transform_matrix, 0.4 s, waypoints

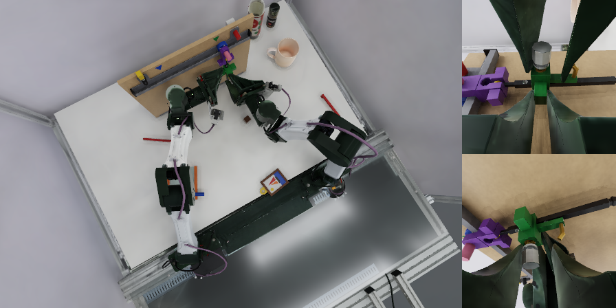R 477 -126 172, 100 -1 0, 1 36 -93, 34. L 509 -102 181, -4 -100 0, 2 0 -100, 14. Camera 166 55 958, 10 -6 -99, -49 -87 1
right matrix: -0.011 0.009 1.000 0.477 -0.934 0.356 -0.014 -0.126 -0.356 -0.934 0.004 0.172; gripper: 0.034
left matrix: -0.999 0.016 -0.042 0.509 0.042 -0.004 -0.999 -0.102 -0.016 -1.000 0.003 0.181; gripper: 0.014

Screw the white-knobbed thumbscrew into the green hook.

right matrix: -0.010 0.005 1.000 0.478 -0.987 0.160 -0.010 -0.127 -0.160 -0.987 0.004 0.175
left matrix: -1.000 0.002 -0.006 0.517 0.006 0.006 -1.000 -0.096 -0.002 -1.000 -0.006 0.178; gripper: 0.000
